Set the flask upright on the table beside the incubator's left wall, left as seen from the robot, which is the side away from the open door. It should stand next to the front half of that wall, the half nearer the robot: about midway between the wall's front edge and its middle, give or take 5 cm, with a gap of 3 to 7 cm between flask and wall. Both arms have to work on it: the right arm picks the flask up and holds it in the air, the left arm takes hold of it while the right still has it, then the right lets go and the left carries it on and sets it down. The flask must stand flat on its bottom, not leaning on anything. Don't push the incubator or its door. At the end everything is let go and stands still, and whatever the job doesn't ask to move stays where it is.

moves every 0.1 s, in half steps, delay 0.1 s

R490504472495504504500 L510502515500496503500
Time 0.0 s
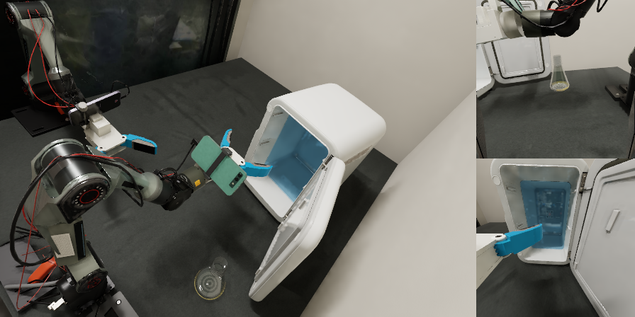C544 R548636397571509570570500429157 L466655375575503434434509425158

R483508444494508508500 L521504529501492504500
R468512400487514513500 L537506552501486507500
R461512367485520517500 L546504569500482510500
R457514349485526520500 L553498578499480511500
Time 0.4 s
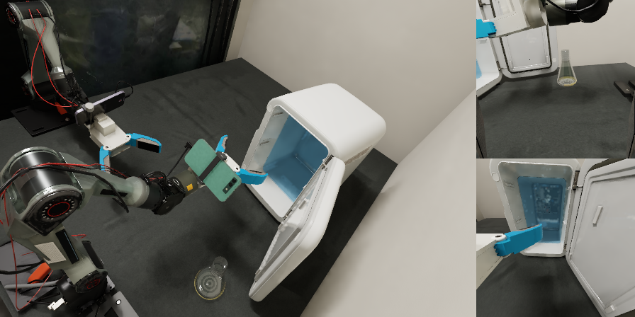C544 R543638387573516566567500426157 L470658381579507438438508422158

R456520345485528523500 L554494580499478511500
R453524345483530524486 L555490577498478510490
R452528343483530524486 L555486577499480508490
R449536346485534525479 L555486577496478508486
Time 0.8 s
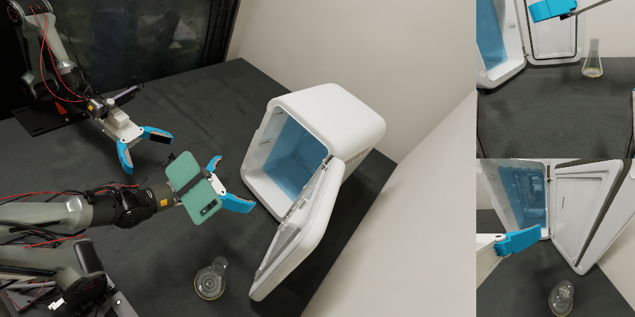C544 R536639361580530552554500416147 L479661395585514449448505415150

R449542348486536527485 L556486578496478508490
R450548350487540529478 L556488575499480508485
R451546351489544527484 L558488577498478510489
R458542369493542523483 L551488569498480507488
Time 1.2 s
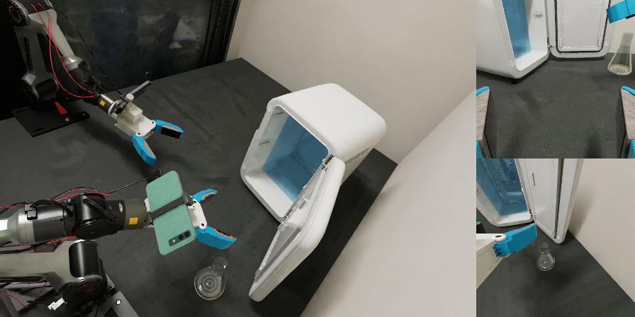C544 R528646336583546531535500406117 L488662408590520460459503409131

R462540384495540519489 L545488561498484507492
R472532412496532514490 L535490549497486505493
R478526432496526511494 L529494536498490504500
R487512459497516505500 L518496519500494503500
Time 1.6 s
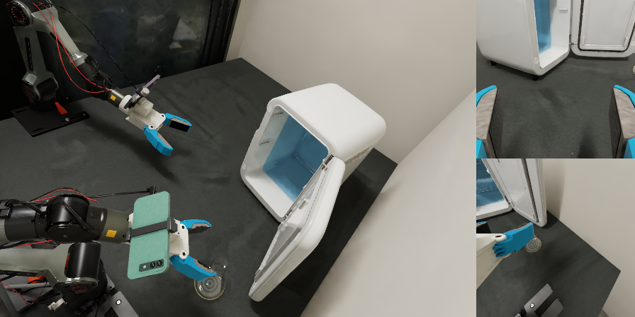C544 R522652318582556512514501401100 L495661419592523469468502405119

R495502478498508501500 L510496510
R497496490 L506494501
R499496493 L506492501
R499496493 L506490501
